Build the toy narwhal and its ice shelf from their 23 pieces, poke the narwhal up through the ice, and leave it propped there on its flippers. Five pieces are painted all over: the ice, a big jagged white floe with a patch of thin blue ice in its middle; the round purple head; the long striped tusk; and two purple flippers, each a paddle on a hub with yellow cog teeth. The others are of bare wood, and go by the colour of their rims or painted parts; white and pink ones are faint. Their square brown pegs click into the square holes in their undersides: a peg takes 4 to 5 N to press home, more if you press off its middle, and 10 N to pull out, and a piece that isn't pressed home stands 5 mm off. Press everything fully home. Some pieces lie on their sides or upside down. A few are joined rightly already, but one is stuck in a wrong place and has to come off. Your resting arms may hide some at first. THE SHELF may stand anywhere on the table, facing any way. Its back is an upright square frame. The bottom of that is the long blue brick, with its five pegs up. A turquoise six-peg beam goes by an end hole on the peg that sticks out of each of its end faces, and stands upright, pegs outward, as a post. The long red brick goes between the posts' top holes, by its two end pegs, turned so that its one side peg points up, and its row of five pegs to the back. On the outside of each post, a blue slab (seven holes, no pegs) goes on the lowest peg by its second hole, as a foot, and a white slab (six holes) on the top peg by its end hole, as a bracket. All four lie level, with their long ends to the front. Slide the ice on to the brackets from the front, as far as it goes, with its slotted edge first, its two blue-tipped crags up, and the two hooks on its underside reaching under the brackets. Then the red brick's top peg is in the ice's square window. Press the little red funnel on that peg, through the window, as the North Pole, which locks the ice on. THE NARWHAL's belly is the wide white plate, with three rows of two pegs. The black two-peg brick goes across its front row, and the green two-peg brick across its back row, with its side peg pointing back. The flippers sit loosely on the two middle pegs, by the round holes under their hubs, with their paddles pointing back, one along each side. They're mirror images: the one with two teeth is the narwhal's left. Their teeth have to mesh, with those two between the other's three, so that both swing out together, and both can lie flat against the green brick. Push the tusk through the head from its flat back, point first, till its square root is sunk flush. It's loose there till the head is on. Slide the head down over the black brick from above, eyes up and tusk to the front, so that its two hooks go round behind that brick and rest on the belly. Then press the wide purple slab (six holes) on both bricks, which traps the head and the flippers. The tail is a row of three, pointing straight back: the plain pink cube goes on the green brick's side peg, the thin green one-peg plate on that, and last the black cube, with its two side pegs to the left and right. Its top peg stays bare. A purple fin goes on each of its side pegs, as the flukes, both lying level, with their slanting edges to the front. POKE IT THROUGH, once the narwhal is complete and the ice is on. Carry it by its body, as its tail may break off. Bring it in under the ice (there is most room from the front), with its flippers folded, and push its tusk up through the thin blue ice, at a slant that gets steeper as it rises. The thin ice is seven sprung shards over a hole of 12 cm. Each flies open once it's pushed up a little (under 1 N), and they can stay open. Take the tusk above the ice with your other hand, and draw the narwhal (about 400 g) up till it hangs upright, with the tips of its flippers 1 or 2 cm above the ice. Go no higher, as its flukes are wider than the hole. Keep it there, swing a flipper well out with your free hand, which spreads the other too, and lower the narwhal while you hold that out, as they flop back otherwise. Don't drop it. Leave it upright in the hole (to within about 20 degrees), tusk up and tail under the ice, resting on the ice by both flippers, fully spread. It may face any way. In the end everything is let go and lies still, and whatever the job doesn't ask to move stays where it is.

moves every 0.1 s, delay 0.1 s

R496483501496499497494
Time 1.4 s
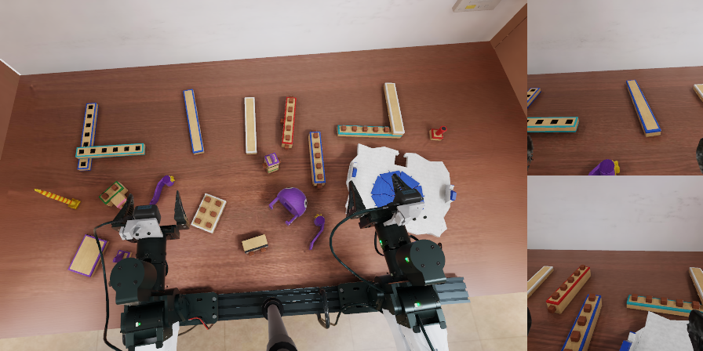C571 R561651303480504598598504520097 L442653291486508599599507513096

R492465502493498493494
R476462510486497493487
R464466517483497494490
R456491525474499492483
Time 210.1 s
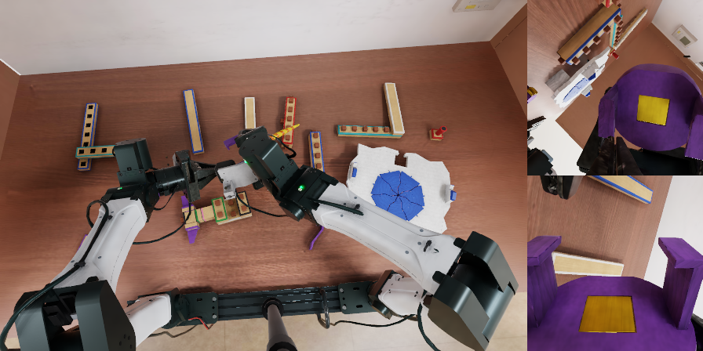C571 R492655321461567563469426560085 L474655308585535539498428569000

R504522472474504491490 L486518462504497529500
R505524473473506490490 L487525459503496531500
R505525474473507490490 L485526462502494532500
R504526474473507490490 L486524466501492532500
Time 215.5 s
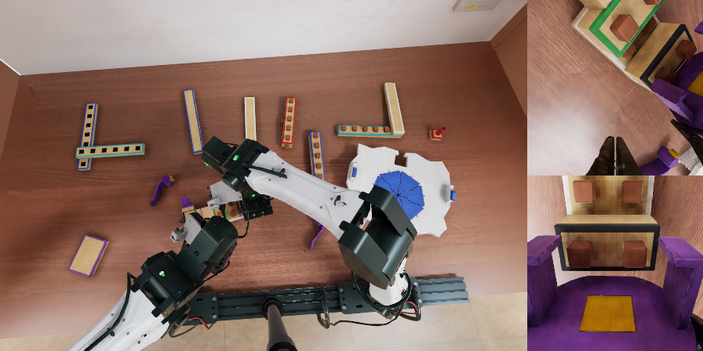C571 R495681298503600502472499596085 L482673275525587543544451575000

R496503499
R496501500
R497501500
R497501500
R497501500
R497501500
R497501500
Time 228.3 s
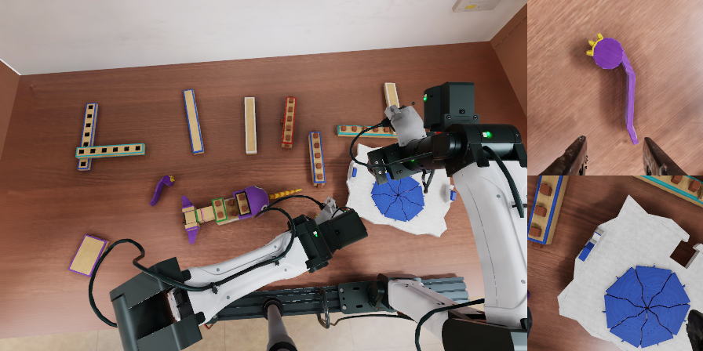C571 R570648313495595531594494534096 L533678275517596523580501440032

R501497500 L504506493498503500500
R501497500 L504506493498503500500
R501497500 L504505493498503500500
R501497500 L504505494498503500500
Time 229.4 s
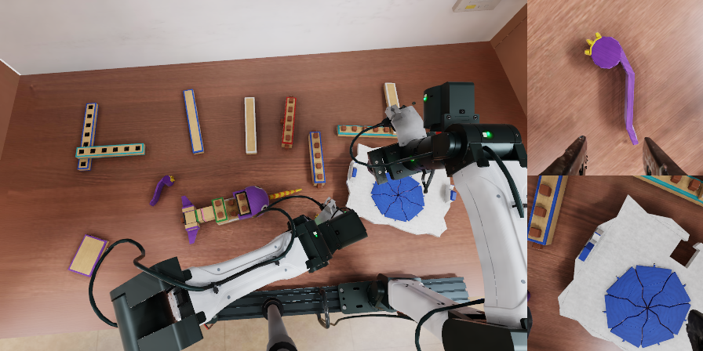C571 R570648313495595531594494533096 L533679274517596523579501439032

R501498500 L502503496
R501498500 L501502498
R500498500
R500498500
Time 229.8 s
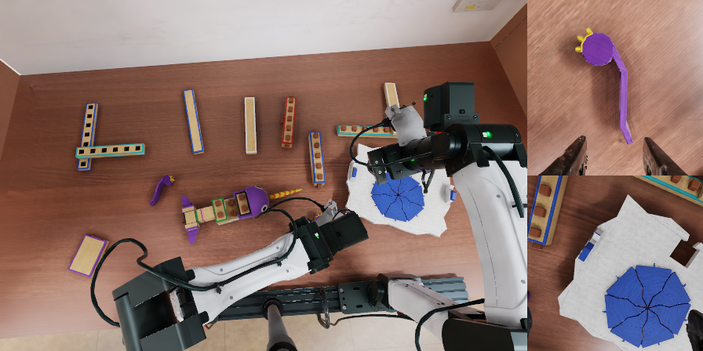C571 R570648313495595531594494533096 L534680273517596522578500438032

R500498500 L505513500
R501498500 L509523502500502501500
R501498500 L506525500
L501522502499501502500
R500499500 L500516506500499501500
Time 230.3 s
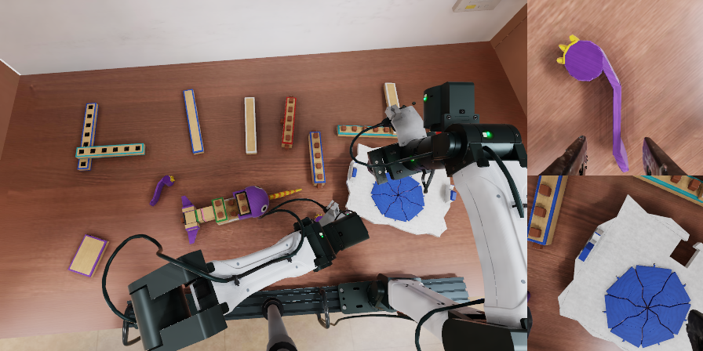C571 R570648313495595531594494533096 L536687274517596521578500437032

L499514508
R500500500 L498514508
L497512508
R501500500500500500500 L497509508500498500500
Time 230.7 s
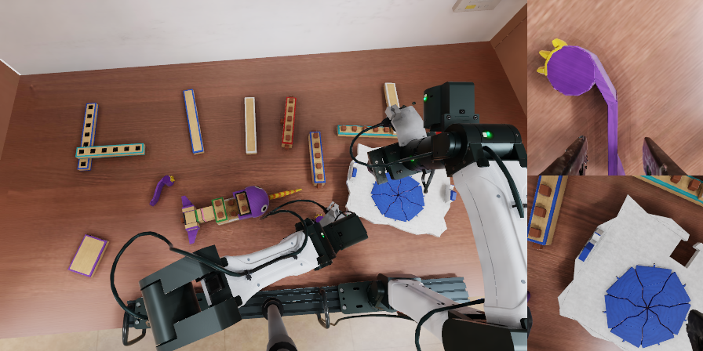C571 R570648313495595531594494533096 L537691275517596522578500437032

L498506504500499500500
L499503499499500501500
L500502498
L501501498500501500500
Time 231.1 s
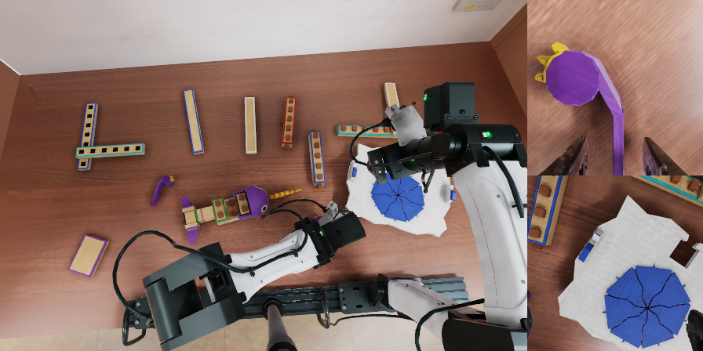C571 R570648313495595531594494533096 L537693276517596521578500437032

L501500498
hold
hold
hold
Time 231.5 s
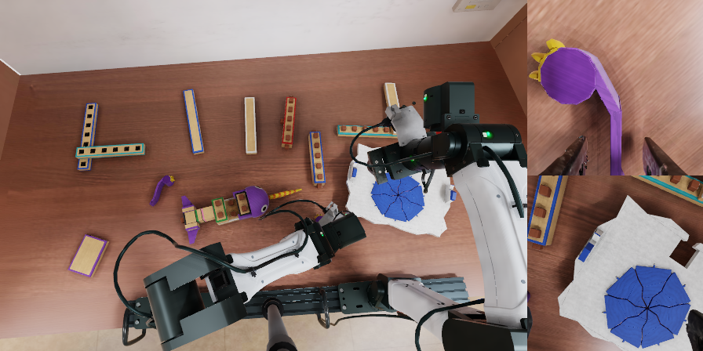C571 R570648313495595531594494533096 L537693275517596521578500437032

hold
L500499500500500500468
L500499500500500500468
L500499500500500500489
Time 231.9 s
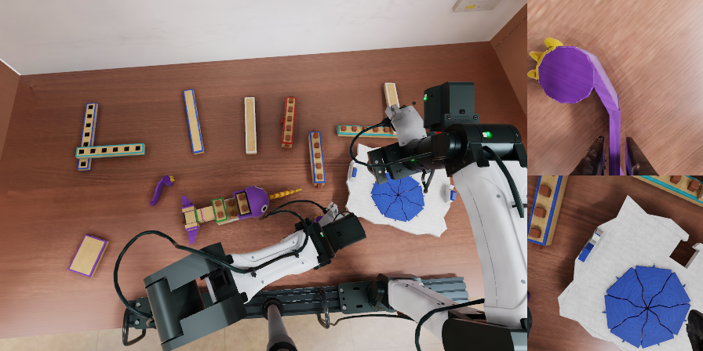C571 R570648313495595531594494533096 L537693275517596522578500437005

hold
hold
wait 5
L502475508501499497496
L503450517503498494496
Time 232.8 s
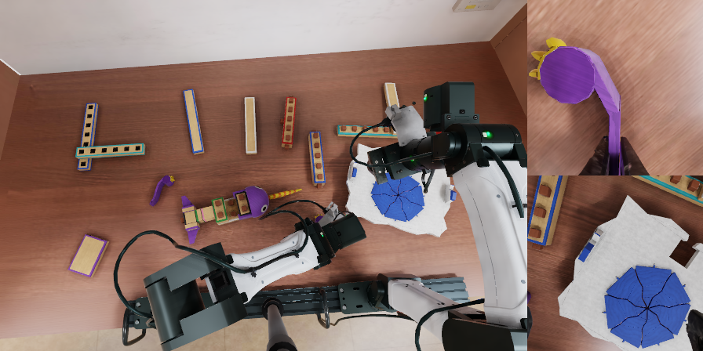C571 R570648313495595531594494533096 L537693275516597521578501437005

L484445520502499495496
L470446523503500495496
L452450524503501497496
L442456521503503498496
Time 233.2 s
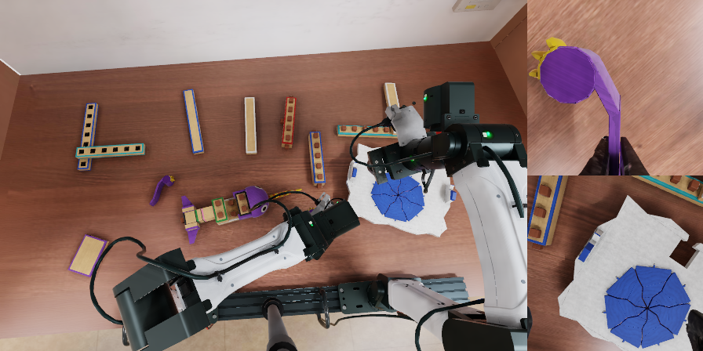C571 R570648313495595531594494533096 L526678279515597519579500439005

L436462518503504499496
L433466516503505499496
L430479509503506499496
L428490504503507499496
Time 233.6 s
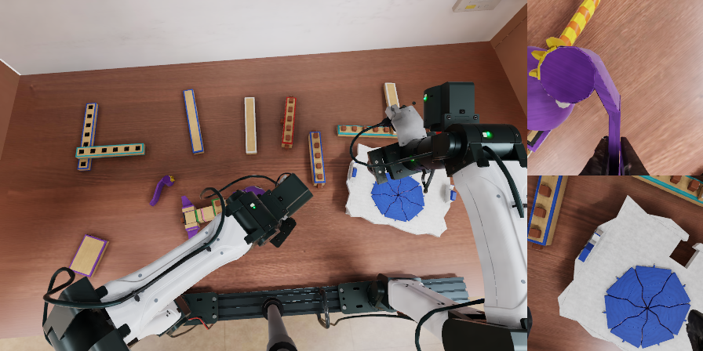C571 R570648313495595531594494533096 L502668283515597520580500440005

L436502498504508499496
L446508496505509498496
L460514493505509499496
L470516493505509499496
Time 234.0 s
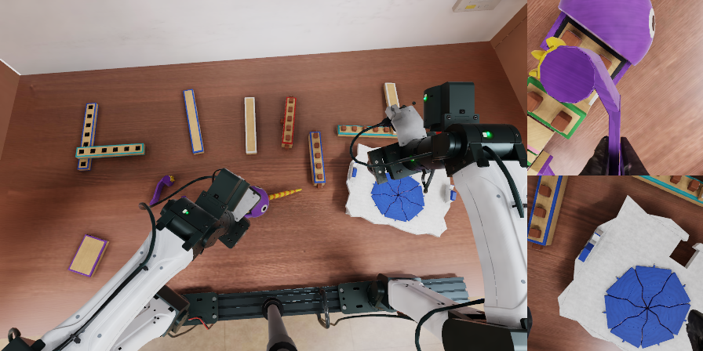C571 R570648313495595531594494533096 L481671281516597521578501437005

L484518495502507500496
L493520498499505500496
L501513500499504500496
L502507499499504500496
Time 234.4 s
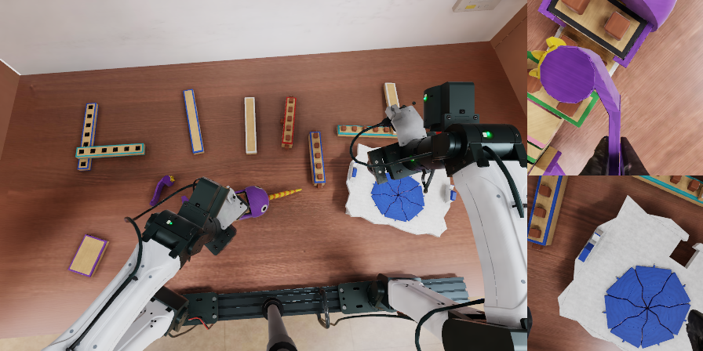C571 R570648313495595531594494533096 L477677278516597519574501433005

L503502501501503499496
L503500502
L502500502
L502500502
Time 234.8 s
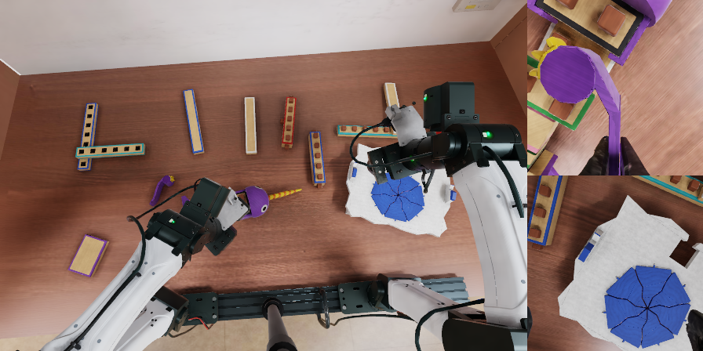C571 R570648313495595531594494533096 L478677278516597519573501432005

L502500502
L502500502
L502500502
L502500502
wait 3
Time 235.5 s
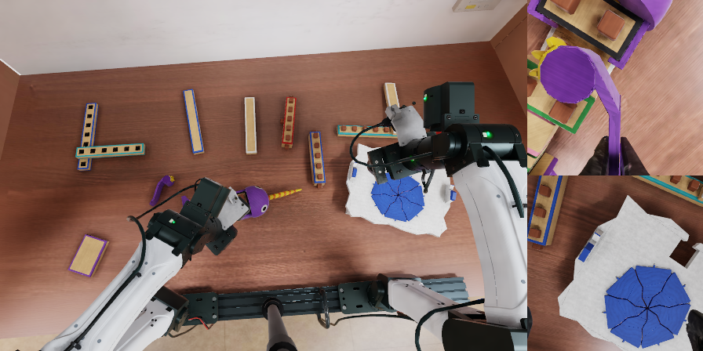C571 R570648313495595531594494533096 L478677278517597520573501432005

hold
L500506500500499502496
L499512500499498504496
L497511499498497504496
L494511502497496504496
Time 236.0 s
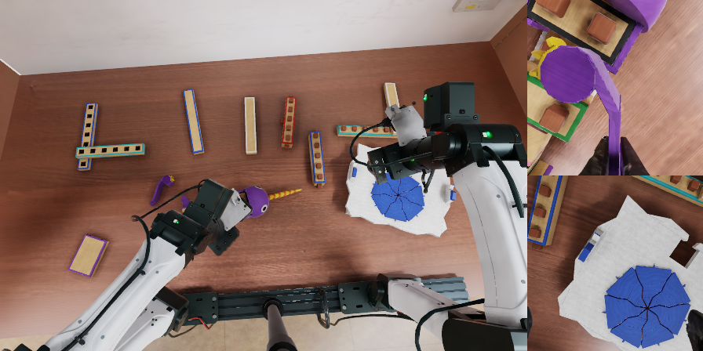C571 R570648313495595531594494533096 L479680278517597518572500430005

L493509506497496503496
L493509507497496503496
L493509507496496502496
L492509507496497502496
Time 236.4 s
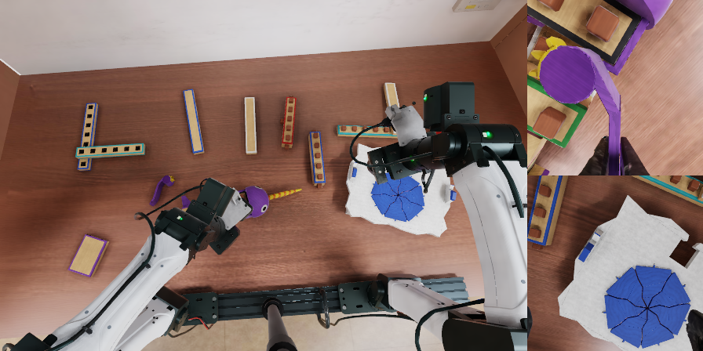C571 R570648313495595531594494533096 L479681279516597517573500432005

L495508504497499502496
L501501503
L502498502501501500496
L502499501
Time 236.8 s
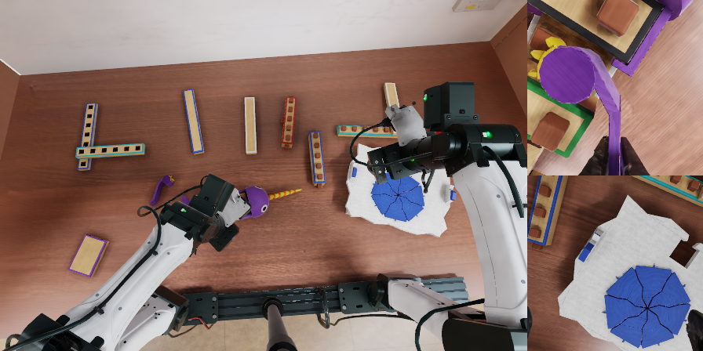C571 R570648313495595531594494533096 L478684279514598513573499432005

L501499501
L501499501
L500499502
L500499502
